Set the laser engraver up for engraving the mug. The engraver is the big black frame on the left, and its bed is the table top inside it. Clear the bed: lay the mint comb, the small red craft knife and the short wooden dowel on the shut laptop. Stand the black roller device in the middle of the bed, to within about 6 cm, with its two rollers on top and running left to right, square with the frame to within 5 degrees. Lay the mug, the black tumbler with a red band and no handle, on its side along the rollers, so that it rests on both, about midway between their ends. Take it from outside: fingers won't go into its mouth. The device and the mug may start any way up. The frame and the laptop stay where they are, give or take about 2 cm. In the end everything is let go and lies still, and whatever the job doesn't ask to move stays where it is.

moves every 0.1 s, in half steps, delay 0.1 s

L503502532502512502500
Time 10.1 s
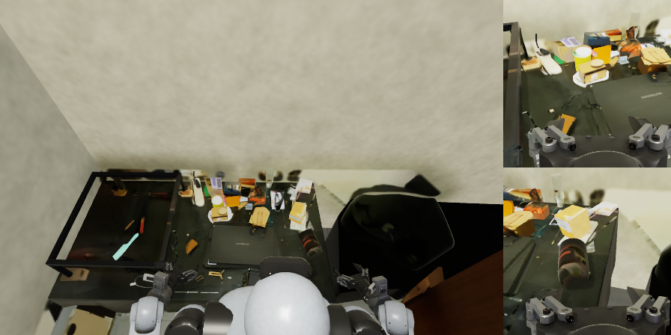C550 R595777349478560577597503525090e591731205 L434771354524559577595499470090e426727209

L507502564504522504500
L503500604505534506465
L503500624503540506465e337510654
L486494636499538510474e334478681
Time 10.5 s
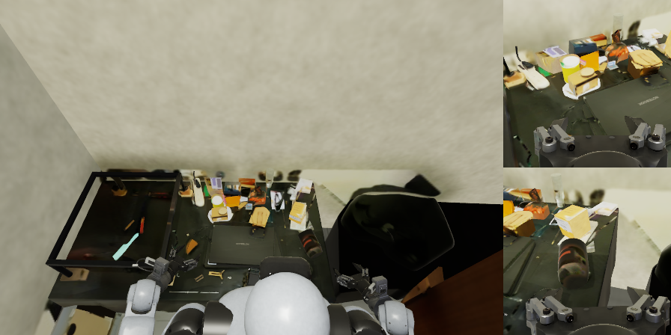C550 R595777349478560577597503525090e591731205 L437771373540558571586503450062e407728228

L476494631493538513492
L450478620488532515500
L425466613482526518500
L396462579478516520500e425340643
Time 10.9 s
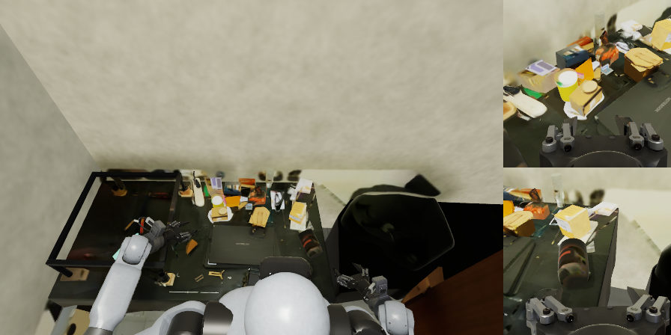C550 R595777349478560577597503525090e591731205 L431767396551567554570504429055e382713261

L369462552476508523500e450302612
L359482515474500519500
L342496493474492521500e499488528
L361522477475488515500e503550508
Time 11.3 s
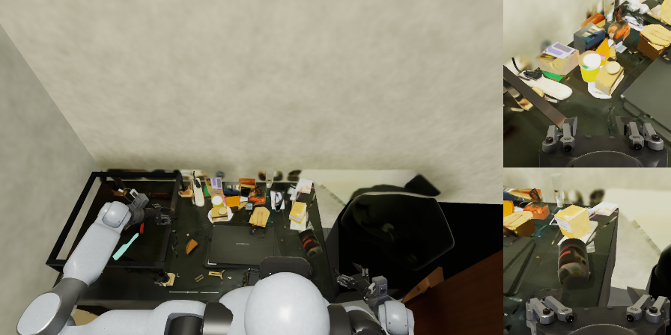C550 R595777349478560577597503525090e591731205 L404763400540583539568501427055e373688280

L378524485483486508500
L374542473485484510500
L382556466485484510500
L385568458483486510500
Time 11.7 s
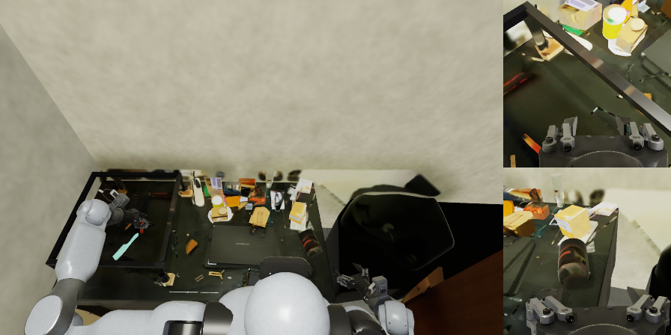C550 R595777349478560577597503525090e591731205 L379770394531590532575498433055e374694281

L391570461487486507500
L393574459487484509500
L395576457485484510500
L401580458485484510500
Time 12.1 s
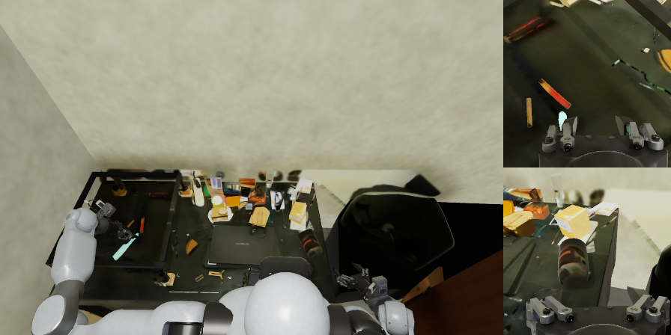C550 R595777349478560577597503525090e591731205 L358785386521595525581497441055e375700283

L401582462485484512500
L420570468487486509500
L439558478489488507500
L458542484491492507500
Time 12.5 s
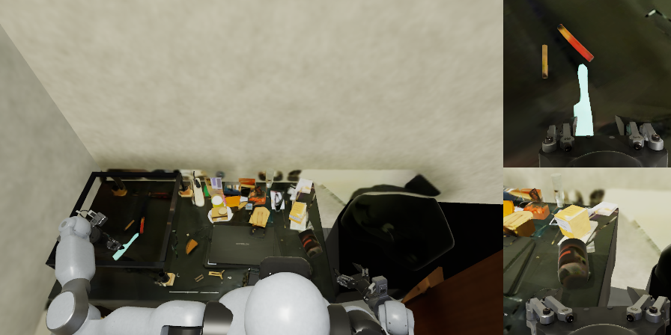C550 R595777349478560577597503525090e591731205 L341800379511598517586499449055e377708288

L475532491492494505500
L483518496496496502500
L492512499
L496504498
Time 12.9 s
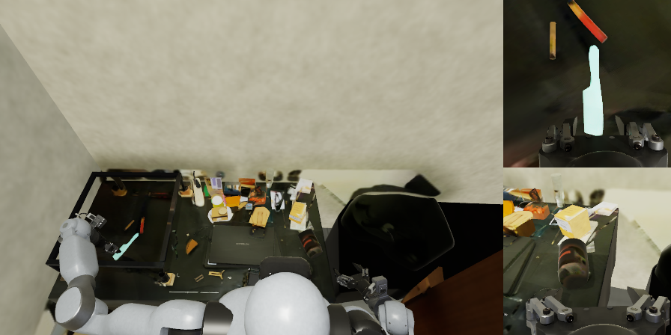C550 R595777349478560577597503525090e591731205 L337804378509599514588499452055e379711292

hold
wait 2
L502506502
L505510506
L505512508
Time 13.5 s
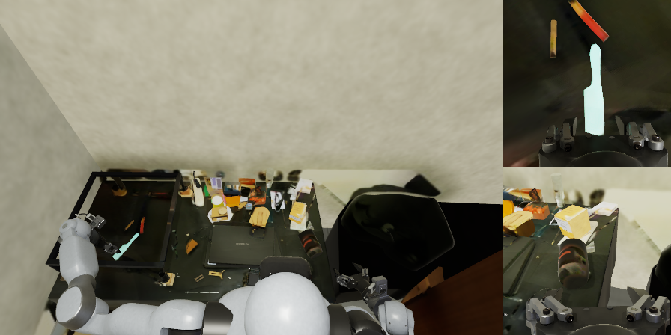C550 R595777349478560577597503525090e591731205 L337805379509599514588499452055e379712292

L503510508
L501510508
L501510508500498500500
L503510508
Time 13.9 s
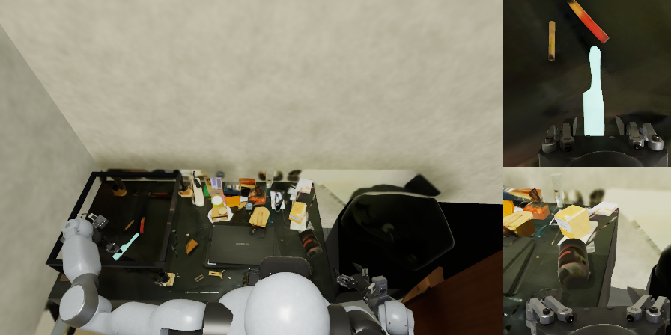C550 R595777349478560577597503525090e591731205 L338807380509599514588499452055e380713294

L503510508
L503512508
L503512508
L501512506
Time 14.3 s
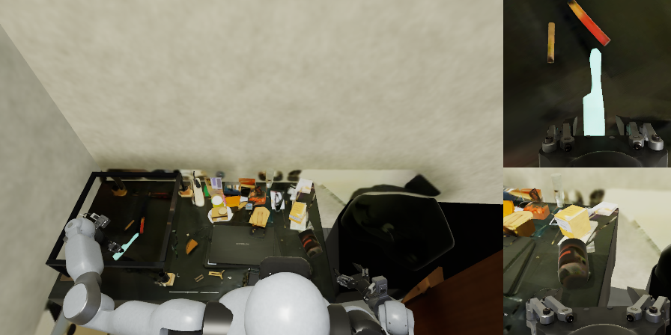C550 R595777349478560577597503525090e591731205 L339809381509599514588499453055e381715296

L501510506
L501512508
L503512508
L503510506e501496510
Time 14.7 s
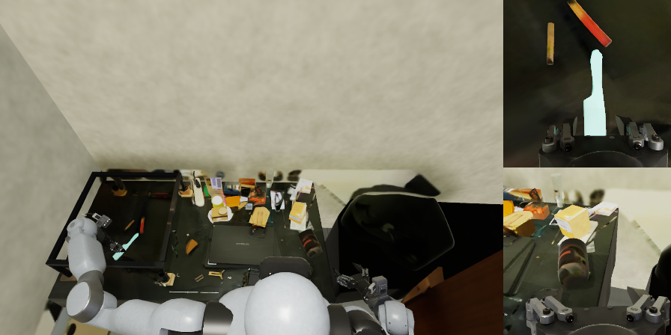C550 R595777349478560577597503525090e591731205 L339811383509599514588499452055e382716298

L500510504e501494510
L494510499
L496508498
L500510500
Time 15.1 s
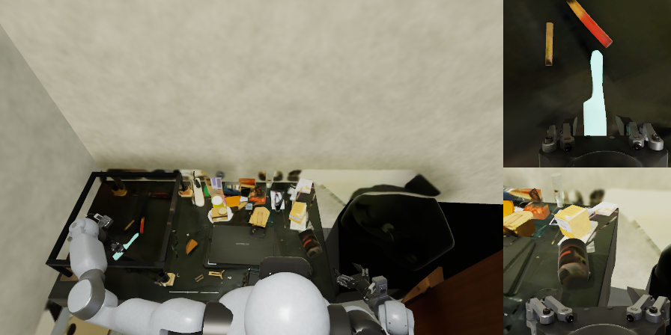C550 R595777349478560577597503525090e591731205 L339813383509599514588499453055e382716299

L500512500
L500510500
L498508500
L498510502
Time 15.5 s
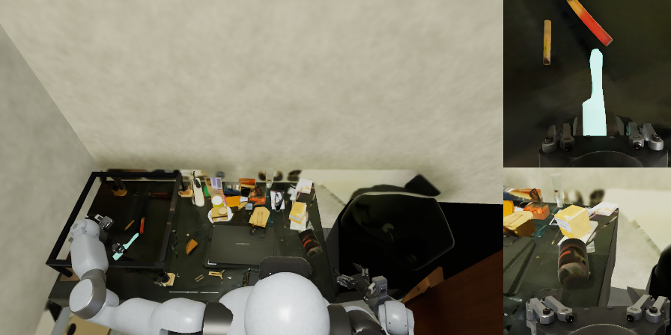C550 R595777349478560577597503525090e591731205 L340815383509599514588499452055e382717299

L498514500
L500514500
L500500500
hold
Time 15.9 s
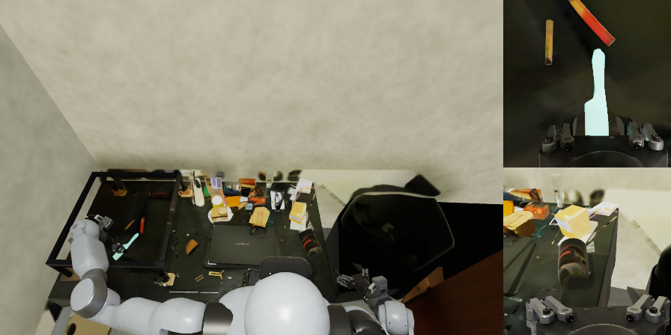C550 R595777349478560577597503525090e591731205 L339815383509599514588499453055e383717300

L500500500
hold
hold
hold
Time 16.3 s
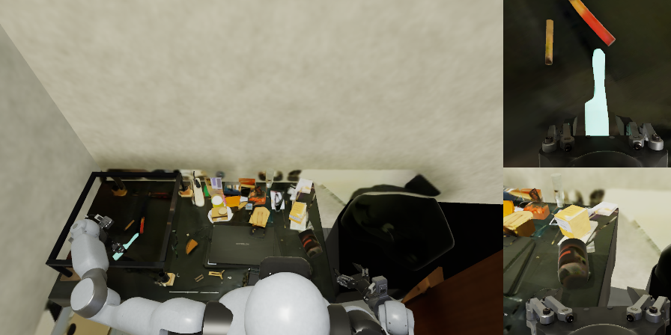C550 R595777349478560577597503525090e591731205 L339815383509599514588499453055e383717300

hold
L502500500502500500462
L500500500502500500462
L498500496500500500472
L498500498500500500486
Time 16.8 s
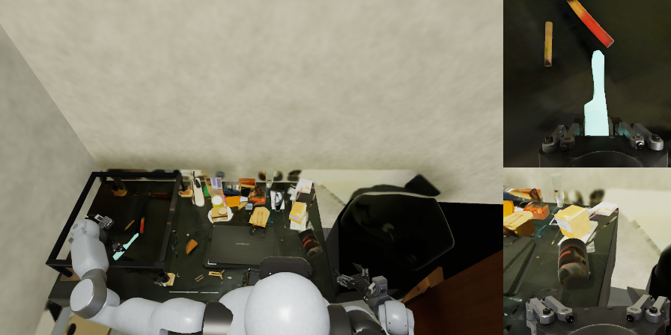C550 R595777349478560577597503525090e591731205 L339815384509598515588499452031e383717299

L500500498500500500486
L500500500500500500486
L500486500
L500470500
L498450500
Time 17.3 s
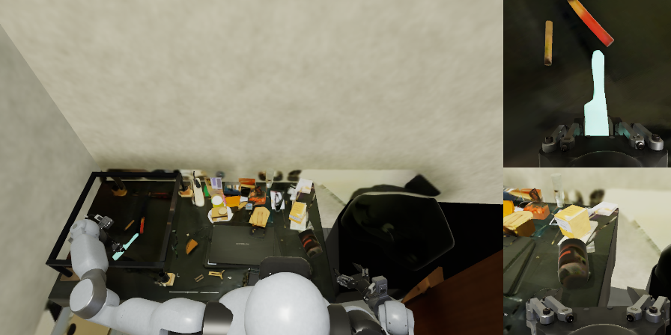C550 R595777349478560577597503525090e591731205 L339813383509599514588499453032e382716299

L498438502
L500458504
L500484504
L504498502
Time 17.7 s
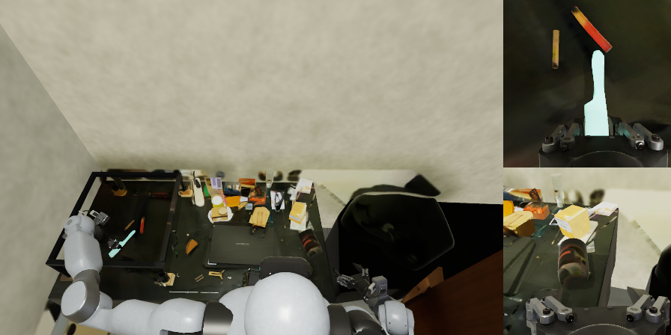C550 R595777349478560577597503525090e591731205 L339806383509599514588499453032e380712296

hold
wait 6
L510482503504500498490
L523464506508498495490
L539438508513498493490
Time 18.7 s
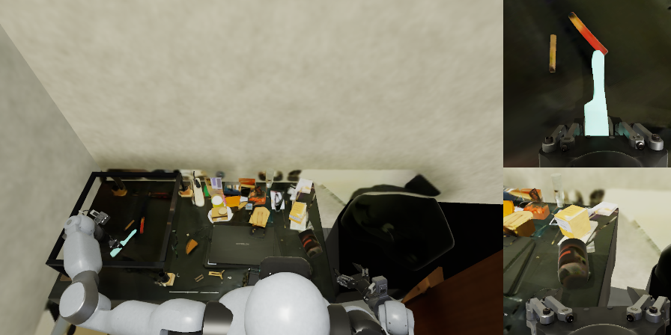C550 R595777349478560577597503525090e591731205 L341802384511598517589498454031e378709292

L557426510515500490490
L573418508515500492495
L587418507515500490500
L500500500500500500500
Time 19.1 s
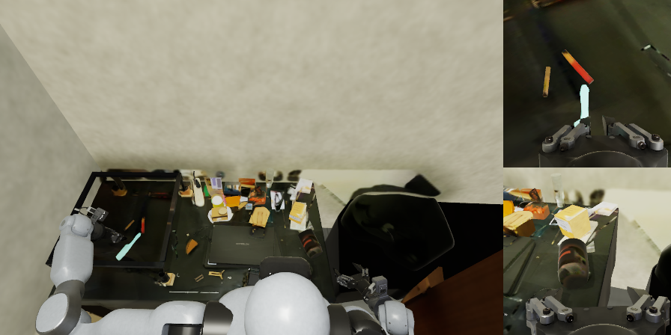C550 R595777349478560577597503525090e591731205 L356784387519593531590496456017e375699283

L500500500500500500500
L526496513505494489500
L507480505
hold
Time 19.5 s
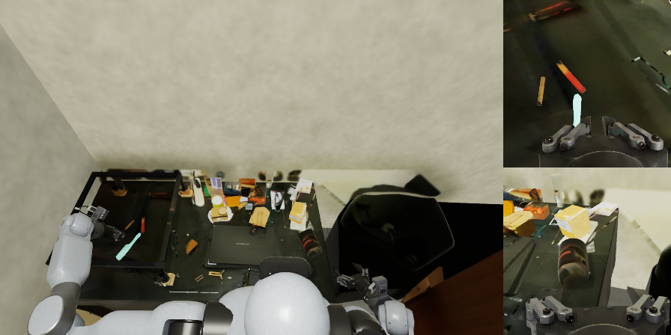C550 R595777349478560577597503525090e591731205 L355784387519593530590496456017e374695280

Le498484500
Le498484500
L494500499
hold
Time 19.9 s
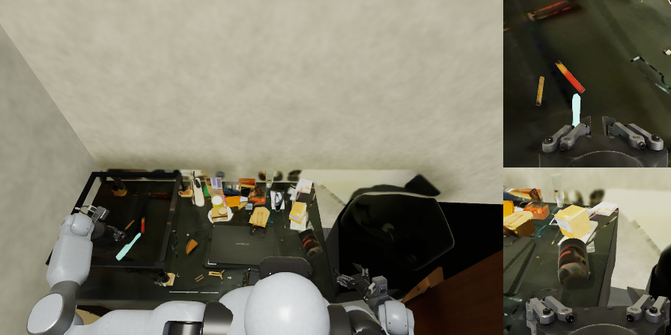C550 R595777349478560577597503525090e591731205 L355784387519593530590496456017e374694281

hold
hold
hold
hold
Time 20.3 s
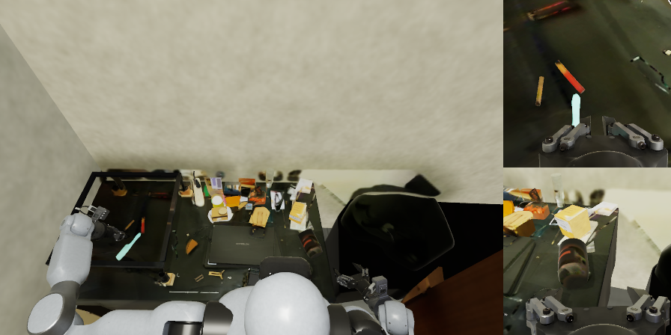C550 R595777349478560577597503525090e591731205 L356785387520593530590495456017e374694281

hold
hold
hold
hold
L487510495500502502538
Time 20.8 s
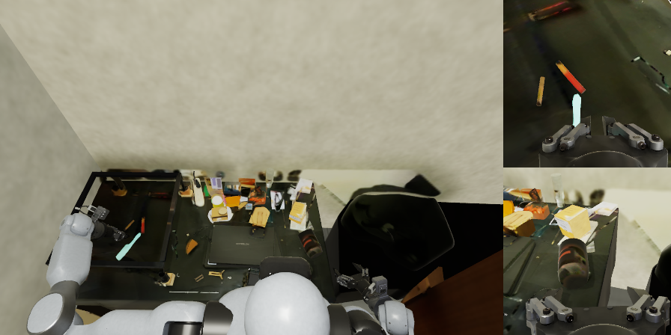C550 R595777349478560577597503525090e591731205 L356784387520593530590495456017e374694281

L477518490500504504538
L470530485494504505527
L468536481490504505509
L469534489492502505500
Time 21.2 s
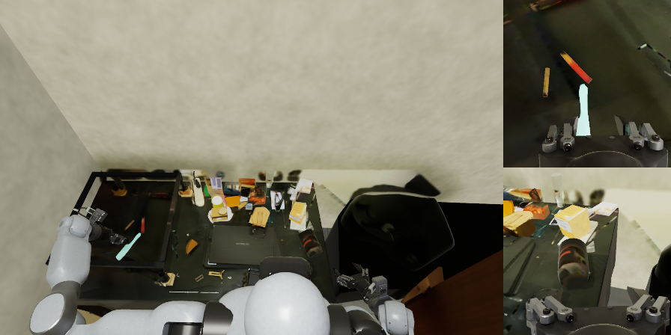C550 R595777349478560577597503525090e591731205 L349789384516595527588498453053e374698283

L467532489491500507500
L468530487489500507500
L472530487488500505500
L477526488490500505500
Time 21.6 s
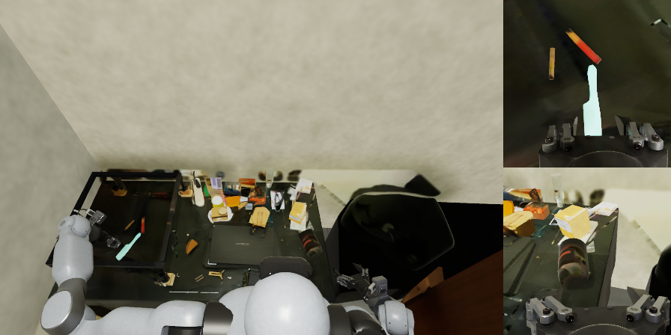C550 R595777349478560577597503525090e591731205 L342795381511598519588500452054e376704287

L483526488492500503500
L491522487494500501500
L495518487494500501500
L499512492
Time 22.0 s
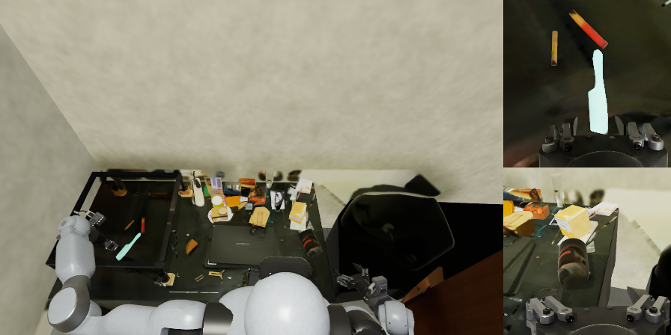C550 R595777349478560577597503525090e591731205 L338799379508599514588500452054e377706289

L504508496
L504506498
L502504498
hold
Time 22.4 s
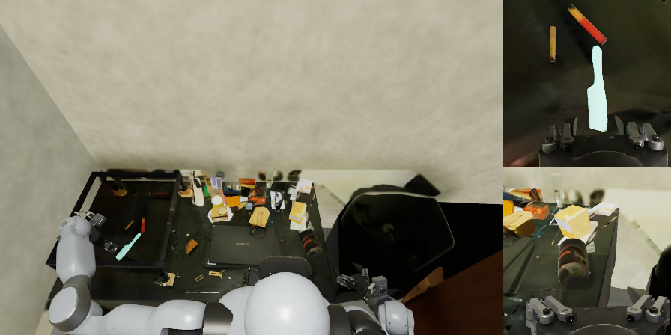C550 R595777349478560577597503525090e591731205 L338800378509599514588499452054e377707290

hold
L504502500
L504502500
hold
hold
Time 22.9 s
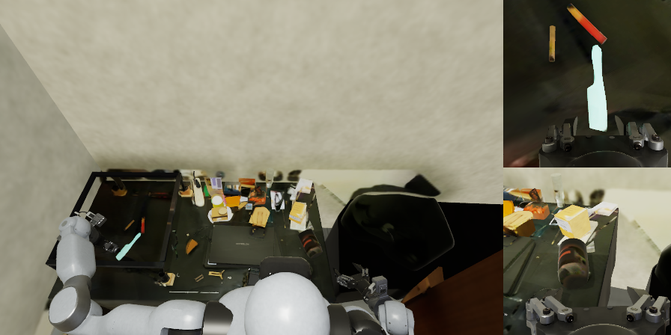C550 R595777349478560577597503525090e591731205 L339800378509599514588499452054e377708290

hold
L507516507
L510532515500496500500
L514542519
L510540515500496500500
L505534513
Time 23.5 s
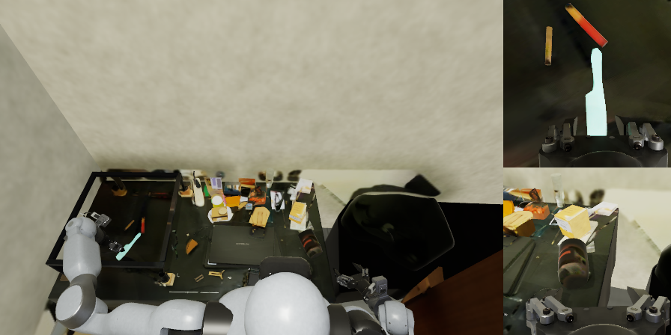C550 R595777349478560577597503525090e591731205 L341808381509599514589499454054e379711293

L503522508500496500500
L501518506
L498516504
L500516504
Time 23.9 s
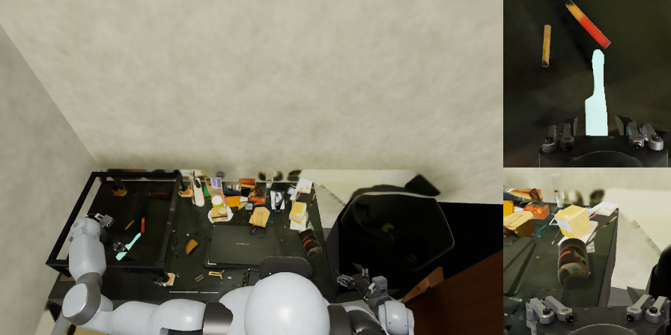C550 R595777349478560577597503525090e591731205 L342812383509599514590499456054e380714295

L500514504
L498510502
L498508502
L498508502
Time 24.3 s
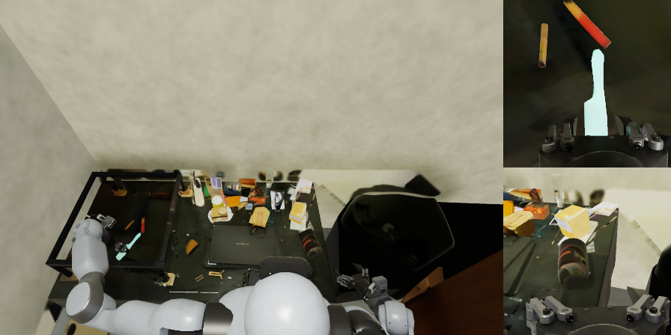C550 R595777349478560577597503525090e591731205 L342814383509599514590499456054e381716296

L498510502
L498508502
L498504502
hold
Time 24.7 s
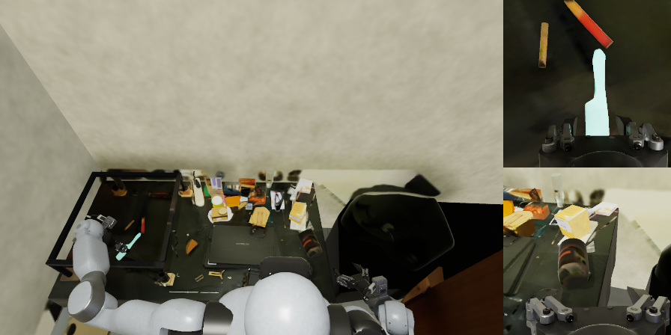C550 R595777349478560577597503525090e591731205 L342815384509599514590499456054e382717297

hold
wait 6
L500504498500500500462
L500504498500500500462
L500500496498500502472
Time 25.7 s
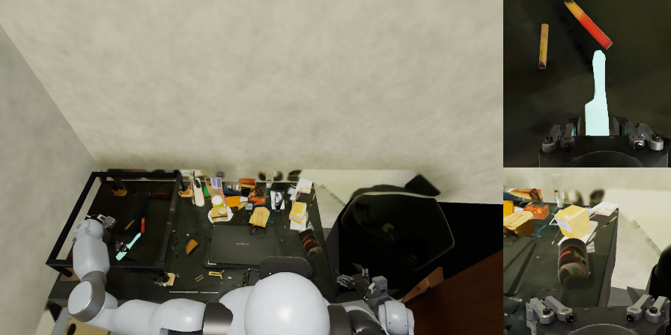C550 R595777349478560577597503525090e591731205 L343815384509599515590499456032e382717297

L498500496498500502486
L498500496498500502485
L498500496500500500485
L498486496
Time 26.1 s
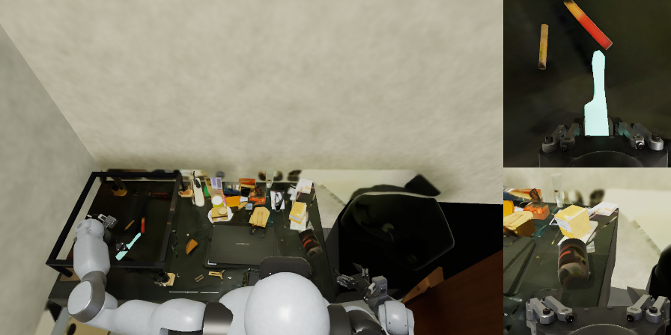C550 R595777349478560577597503525090e591731205 L343815384508599514590499456032e381716296

L498470496
L496448498
L496436500
L498458500
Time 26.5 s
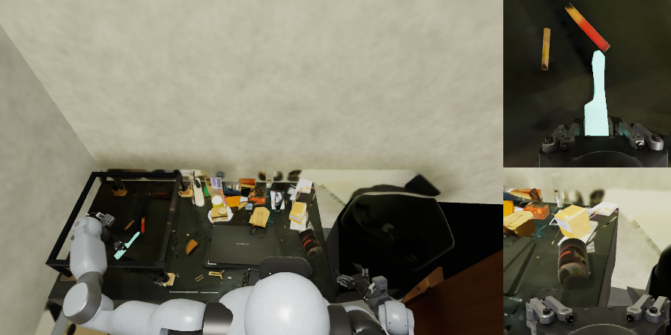C550 R595777349478560577597503525090e591731205 L343807383508599514590499456032e380713295

L498484500
hold
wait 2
L510478503504500498490
L523460508507500493490
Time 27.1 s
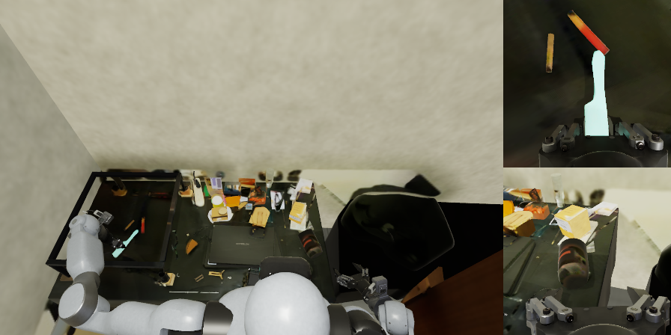C550 R595777349478560577597503525090e591731205 L344805384509598515590498456032e378710292

L538432516515500490490
L555418522519500488490
L569410521521502488490
L583408521521502486490
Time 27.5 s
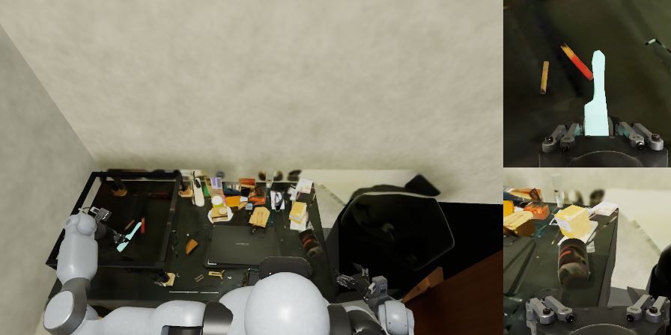C550 R595777349478560577597503525090e591731205 L355789388519594529590495456032e375698285

L588412513519498488490
L592416510519498490490
L603422503517494490490e520300502
L612426494515492488490e529346487
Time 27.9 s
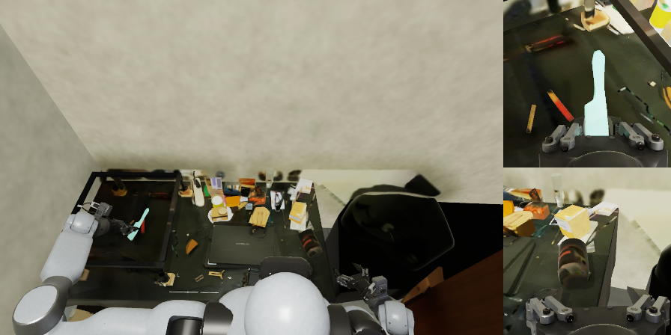C550 R595777349478560577597503525090e591731205 L372770394526585545591494459032e375672279

L611436486513492491490
L612436494515490490490
L620440493515488490490
L624448493513486491490
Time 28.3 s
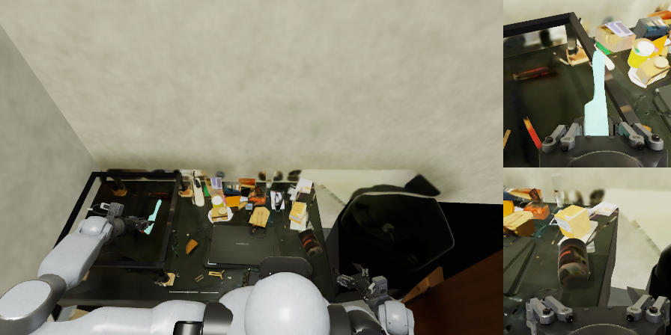C550 R595777349478560577597503525090e591731205 L393757394527578557594492467032e380652274

L633478488507486491490
L635500488503486492490
L633532482495488492490
L629550482491490495490
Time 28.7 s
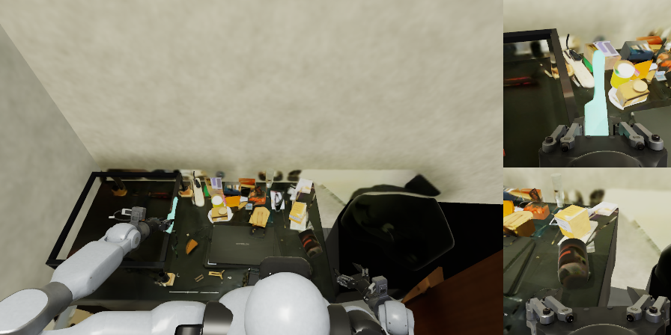C550 R595777349478560577597503525090e591731205 L416756392522576561597488479032e379654272

L620566475484490498490
L616572472480492500490
L610574472478494502490
L606578473476494503490
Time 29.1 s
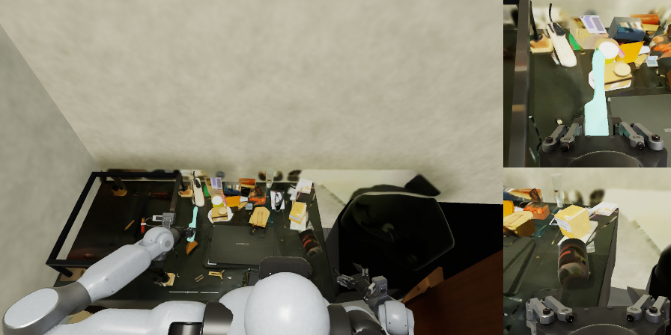C550 R595777349478560577597503525090e591731205 L437772386515585551599489489032e376682280

L604578475472496503490
L602576477470496505490
L594582492467496510490
L586590499461496514490
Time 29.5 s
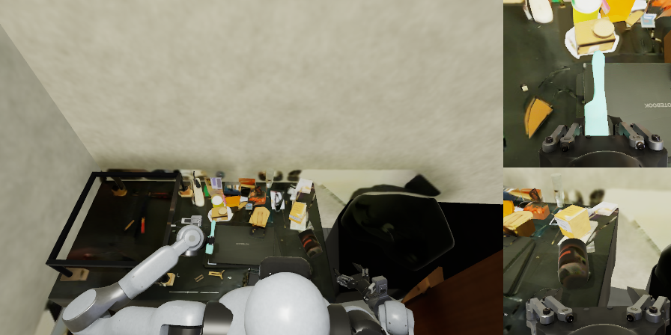C550 R595777349478560577597503525090e591731205 L456790380509595530600492496031e384720294

L560580512471496513490
L534566517483496510490e548524573
L507548509492496505490e514492541
L499532506
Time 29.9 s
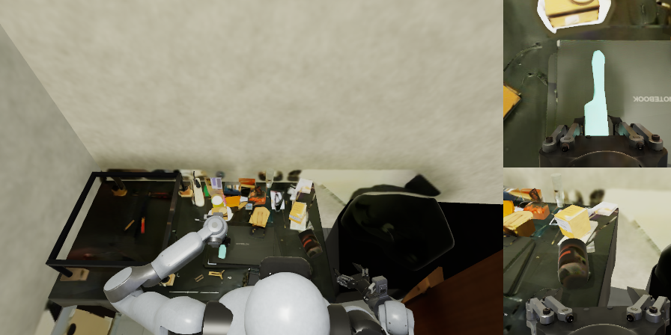C550 R595777349478560577597503525090e591731205 L465804382502599516600498499031e395731311

L494520503
L496512500e492476515
L502506498498500500522e492476517
L492498503500500504522
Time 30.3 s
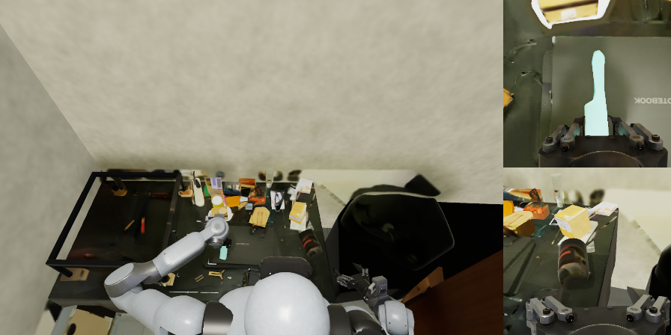C550 R595777349478560577597503525090e591731205 L465807382502599516600498499034e394729313

L496498502500500502518
L500500500500500500505
hold
hold
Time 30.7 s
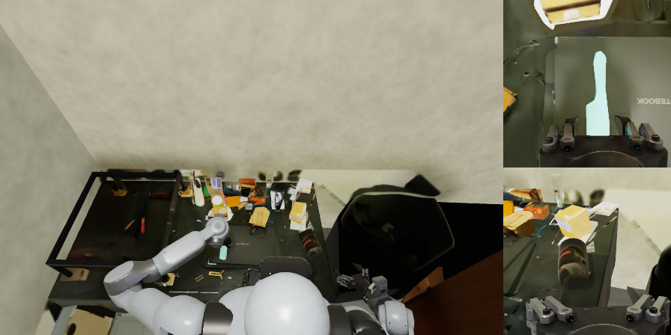C550 R595777349478560577597503525090e591731205 L465807382501599516600499499052e394727314

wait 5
L498476500
L498454502
L472422523510496501500
L448406540518492502500e455426489
L421406551523488504485e448412479
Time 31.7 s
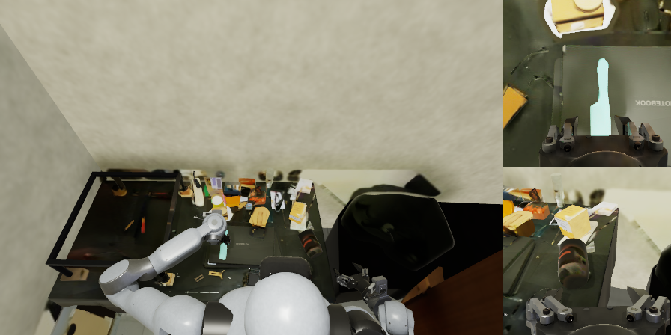C550 R595777349478560577597503525090e591731205 L459794385500598521600499503052e390721312

L413414551523488504485
L407424548521488504489
L407422550519488504500
L403424549519486504500e470440461
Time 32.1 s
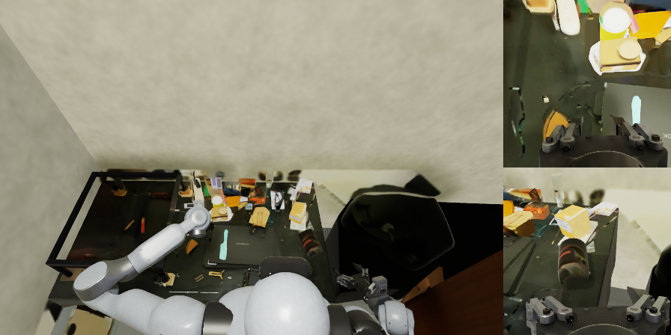C550 R595777349478560577597503525090e591731205 L441778395495594534599501511038e381707306

L399426549521484504500e473442459
L390436544519484506500
L390444542519484504500
L382456541518484502500
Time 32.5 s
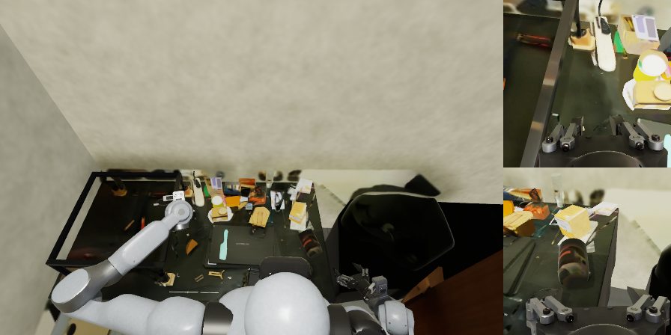C550 R595777349478560577597503525090e591731205 L421765405489588546598501521038e377697297

L375468535516484502500
L370496526510484503500
L370514522508486501500
L374546511504490500500
